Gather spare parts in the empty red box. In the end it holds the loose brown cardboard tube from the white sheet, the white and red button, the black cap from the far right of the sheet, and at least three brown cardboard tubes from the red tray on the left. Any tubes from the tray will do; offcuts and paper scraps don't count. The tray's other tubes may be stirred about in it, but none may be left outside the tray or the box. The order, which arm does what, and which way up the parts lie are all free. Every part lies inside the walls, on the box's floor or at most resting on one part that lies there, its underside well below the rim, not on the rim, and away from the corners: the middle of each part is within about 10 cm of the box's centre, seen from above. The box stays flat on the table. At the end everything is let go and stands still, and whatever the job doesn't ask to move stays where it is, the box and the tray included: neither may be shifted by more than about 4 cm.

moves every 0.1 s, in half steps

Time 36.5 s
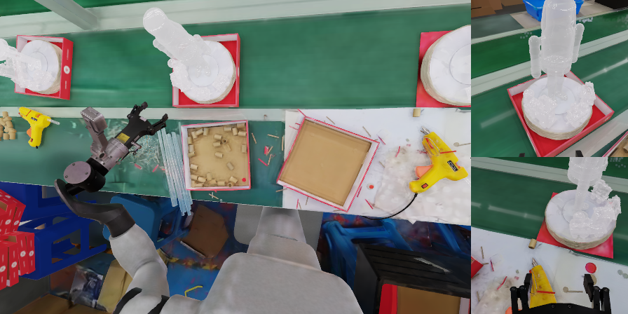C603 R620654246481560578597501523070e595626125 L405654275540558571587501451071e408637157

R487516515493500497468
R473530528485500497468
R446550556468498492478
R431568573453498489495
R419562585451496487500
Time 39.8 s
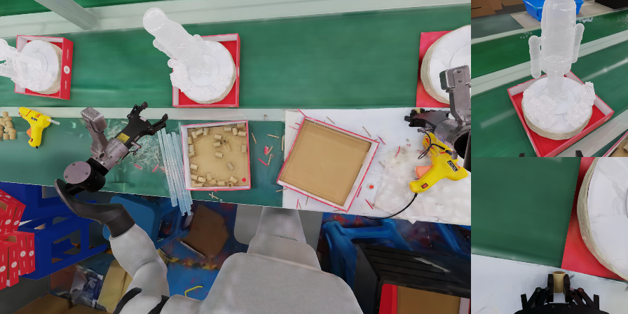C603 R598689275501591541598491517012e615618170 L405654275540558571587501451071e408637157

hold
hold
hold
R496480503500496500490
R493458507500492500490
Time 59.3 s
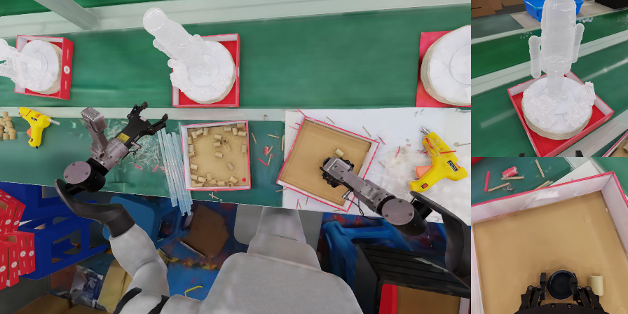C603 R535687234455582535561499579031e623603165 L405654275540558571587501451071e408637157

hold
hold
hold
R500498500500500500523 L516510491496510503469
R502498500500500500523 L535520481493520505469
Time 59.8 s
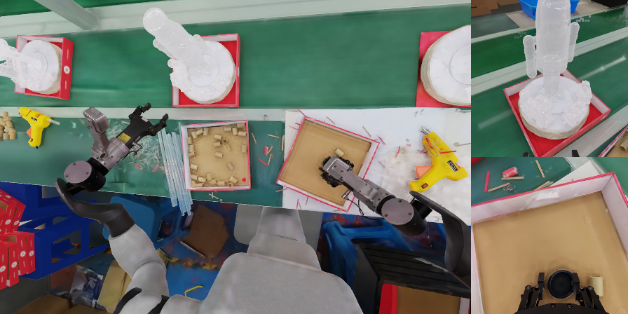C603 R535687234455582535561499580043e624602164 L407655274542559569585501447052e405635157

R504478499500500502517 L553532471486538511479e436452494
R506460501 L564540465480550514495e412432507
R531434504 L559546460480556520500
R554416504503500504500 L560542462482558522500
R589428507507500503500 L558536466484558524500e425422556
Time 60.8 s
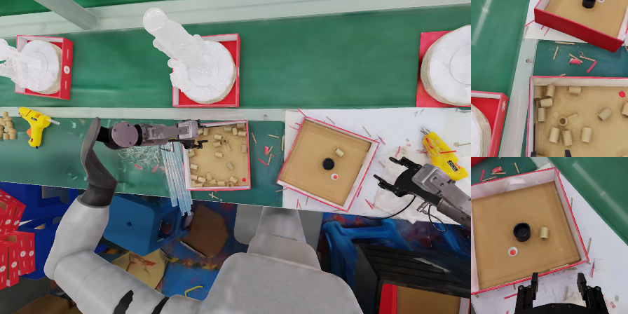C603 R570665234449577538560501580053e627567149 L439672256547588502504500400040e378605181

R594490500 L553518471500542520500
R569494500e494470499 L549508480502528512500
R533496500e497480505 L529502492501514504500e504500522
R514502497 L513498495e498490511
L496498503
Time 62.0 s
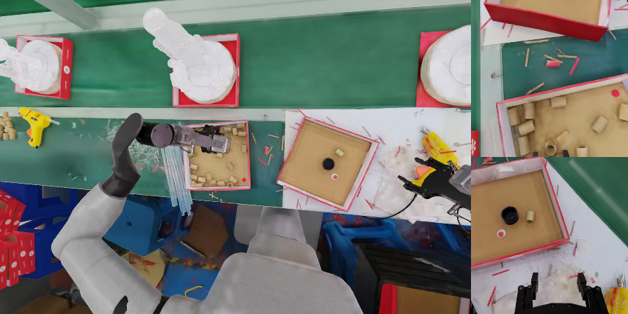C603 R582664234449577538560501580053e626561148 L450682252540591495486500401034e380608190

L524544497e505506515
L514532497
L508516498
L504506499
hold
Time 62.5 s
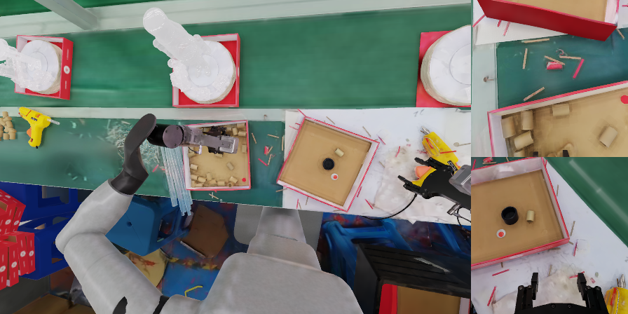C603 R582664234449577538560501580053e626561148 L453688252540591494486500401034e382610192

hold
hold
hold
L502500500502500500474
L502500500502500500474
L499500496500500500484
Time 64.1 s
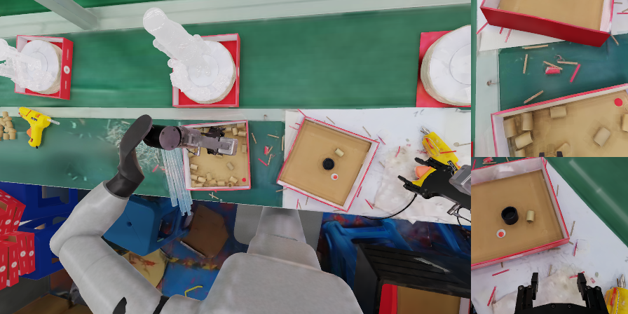C603 R582664234449577538560501580053e626561148 L454681250540591494486500401017e381608193

L548406484500506500490
L592426490504508499490e520510547
L619460495504508499490e544538569
L637482493502512498490
L642490494502512498490
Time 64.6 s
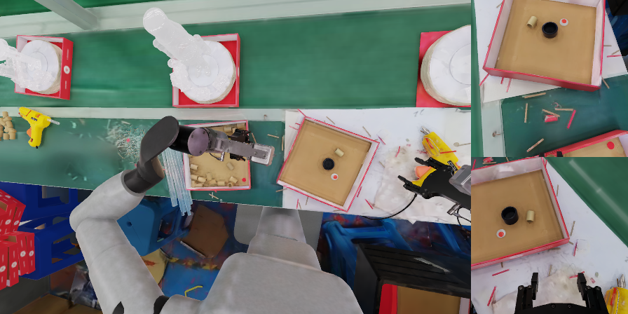C603 R582664234449577538560501580053e626561148 L479670248539592492480500402017e390614205

L643494492502510498490
L641494492500510498490e593526589
L639496493500510498490e597512589
L634498498502510502490
L627518495502510500490
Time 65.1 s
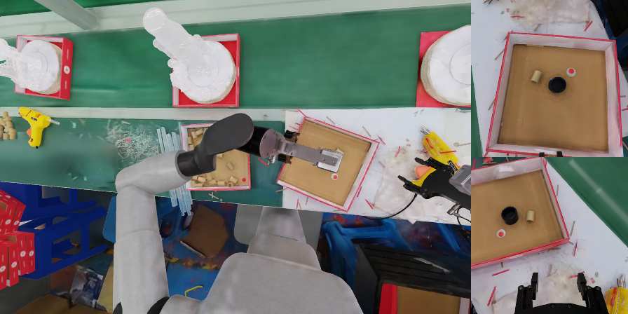C603 R582664234449577538560501580053e626561148 L510670246539592490474500403017e412621223

L619538495502508500490
L576562493e565512518
L542574494498504500490e534508506
L509566502
L502548498498502502490
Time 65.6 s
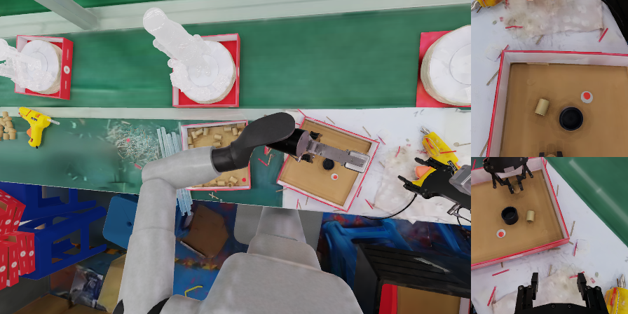C603 R582664234449577538560501580053e626561148 L527684246539591489470501405017e427625227

L500526498
L502510498
hold
hold
hold
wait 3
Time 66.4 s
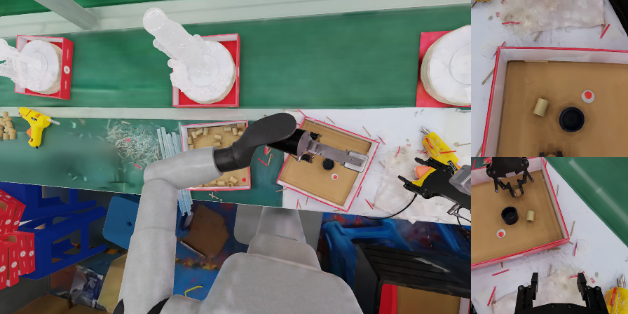C603 R582664234449577538560501580053e626561148 L527686245538592488469500405017e427626227

L498498500500500500523
L498498500500500500523
L496478499500504500518
L494458499500506500500
L465436499502512498500
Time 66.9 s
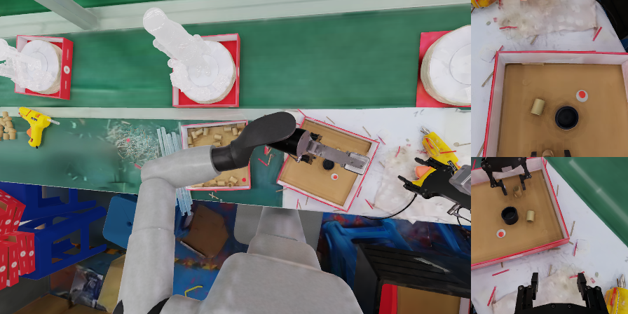C603 R582664234449577538560501580053e626561148 L526681244538591486466500406039e425623228

L436424494502516498500e431436524
L403444495504520499500e406428511
L382468493506524501500
L371490485501524504500
L373496485500524502500
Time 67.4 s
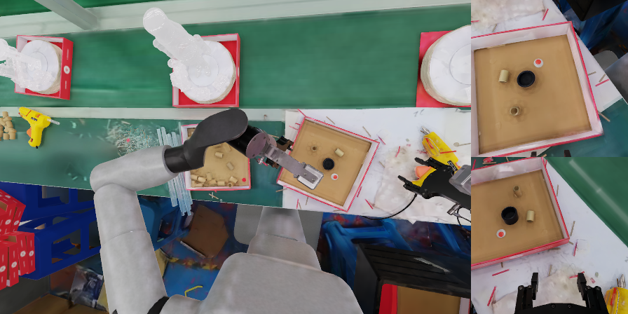C603 R582664234449577538560501580053e626561148 L500672240535591479447501415039e403609226

L373500485500526502500e409436455
L372500483500526502500e417432451
L371502487502524502500
L372504483500522502500
L380508481500518502500
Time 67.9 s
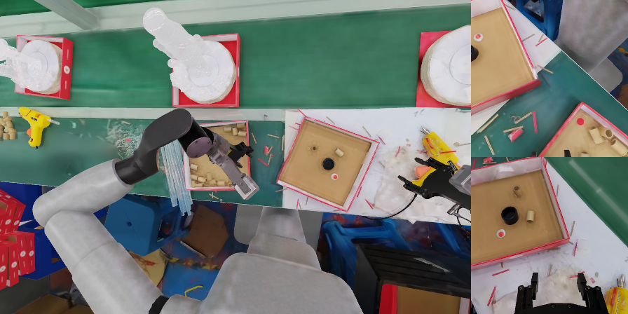C603 R582664234449577538560501580053e626561148 L472672236530591473430502429039e385596213

L388514482498516502500
L416516486498510502500
L439514492498504502500
L472508493
L489504498
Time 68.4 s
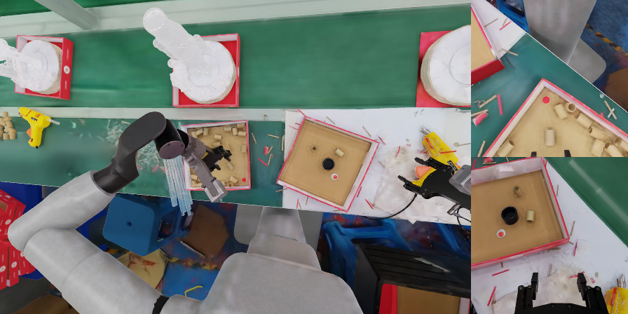C603 R582664234449577538560501580053e626561148 L453675233526592470424501436039e379590204

hold
hold
L503520493500502500500
L507540486500504500500
L512552479
L514554479
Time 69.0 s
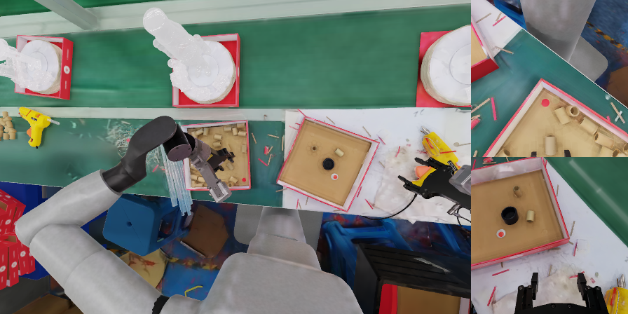C603 R582664234449577538560501580053e626561148 L455683231526592470422501437039e380593205

L513544481
L509532484
L505516493
L501506496
hold
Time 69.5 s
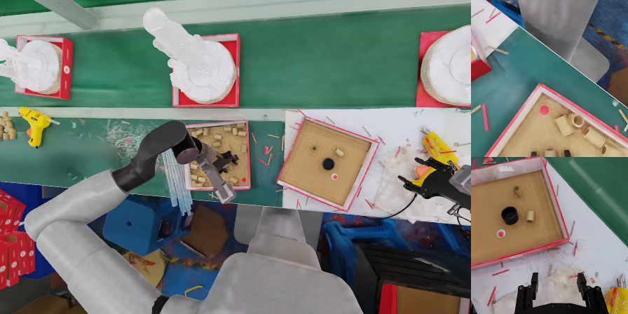C603 R582664234449577538560501580053e626561148 L456688229526592469422501437039e381595206

hold
L500502500500500500469
L500504500500500500469
L500504500500500500480
hold
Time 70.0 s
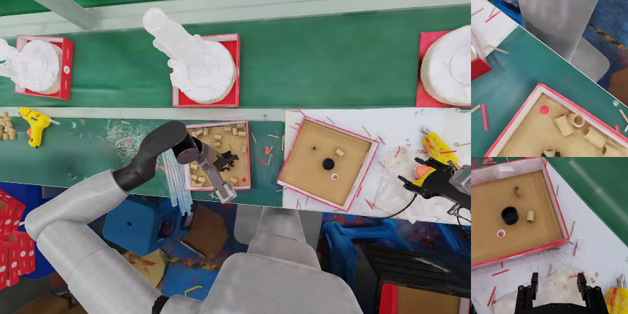C603 R582664234449577538560501580053e626561148 L456689229526592469422501437011e381595206

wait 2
L500480500
L500458500500498500500
L518422507502492500500
L532398508502488500500
L574418512504488499500
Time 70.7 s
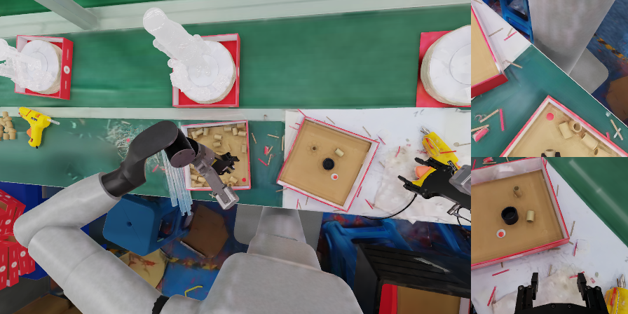C603 R582664234449577538560501580053e626561148 L459676228527591469426499433011e379592205

L605450516504486499500
L630474507502486498500
L630488509502486498500
L632492508502486498500
L630494509500484498500e589530578
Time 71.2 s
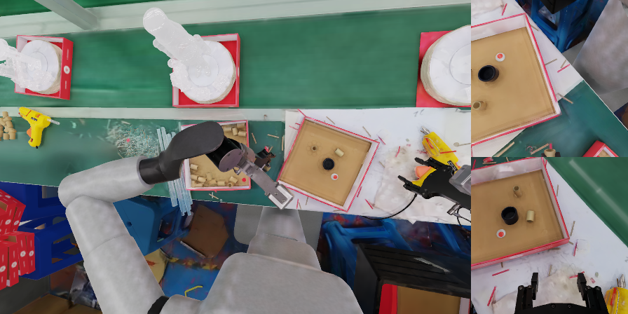C603 R582664234449577538560501580053e626561148 L492670231532592476439500421011e396603222

L630496507500486498500e596524573
L626500509502486500500
L615526506502486500500
L601552504500488498500
L559570498496490501500
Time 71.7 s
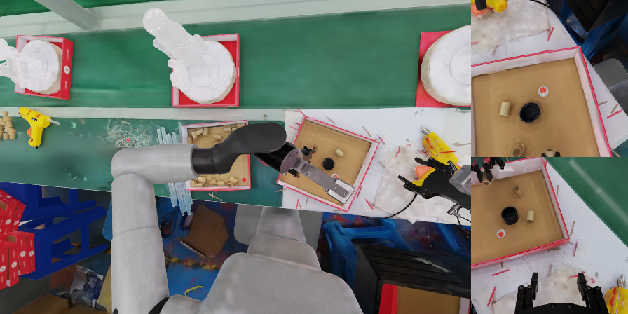C603 R582664234449577538560501580053e626561148 L520676234536592481450502414011e418612233

L526574497498492500500
L505560497
L501544494498498500500
L500520498
L499506496
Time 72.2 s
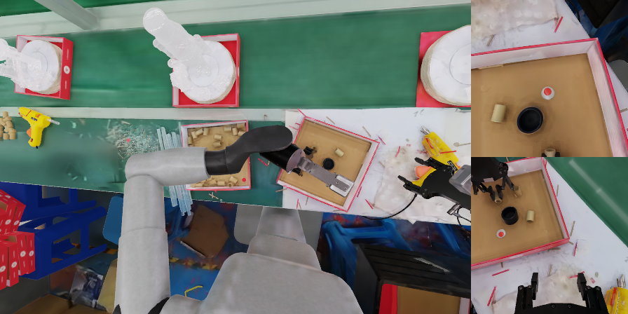C603 R582664234449577538560501580053e626561148 L522688234536592482453501412011e421618231

hold
hold
L500498500500500500523
L500496500500500500523
L496474501500498500517
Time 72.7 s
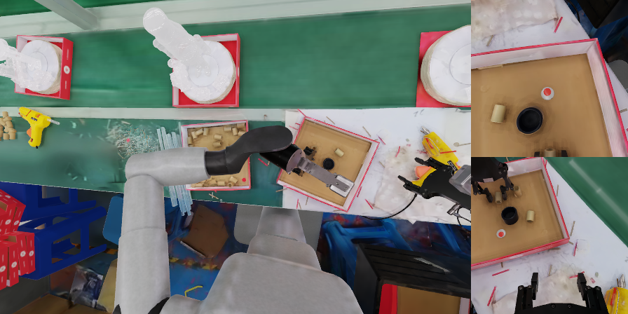C603 R582664234449577538560501580053e626561148 L522687233536592482453501412031e420617231

L494454501
L463430509502494502500
L433416511503490504500
L399438516505488505500
L379468518505488505500
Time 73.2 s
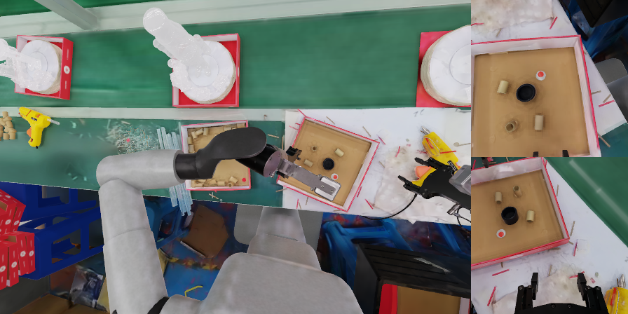C603 R582664234449577538560501580053e626561148 L506672235534593485459501409033e407609228

L366490514504484507500
L366496512502484508500
L367500510501484506500
L364500513503484505500
L363502511502484508500
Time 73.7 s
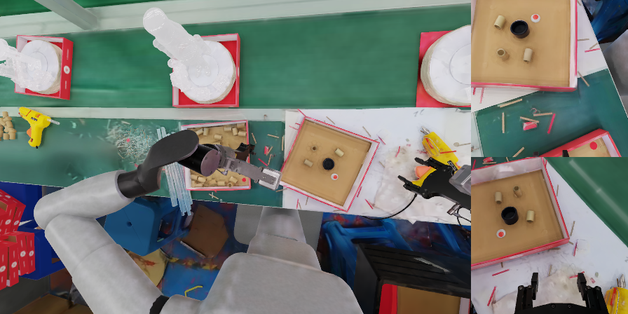C603 R582664234449577538560501580053e626561148 L473672238531595491471501404033e383596209

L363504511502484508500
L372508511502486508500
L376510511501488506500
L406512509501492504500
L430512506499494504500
